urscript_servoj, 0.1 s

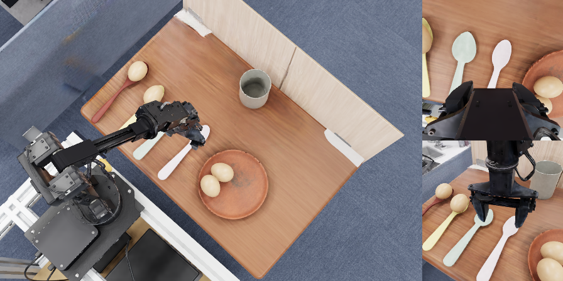R joints -11 -7 42 0 53 -26, 219 -44 79, -2 -2 -100, 25 -97 2, 50. Camera 51 -298 1210, 17 18 -97, 67 -74 -2
servoj([-0.1891, -0.1178, 0.7305, 0.0064, 0.9331, -0.4480])
rq_move(2)

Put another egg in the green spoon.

servoj([-0.3421, -0.1346, 0.7464, 0.0349, 0.9314, -0.6752])
rq_move(0)
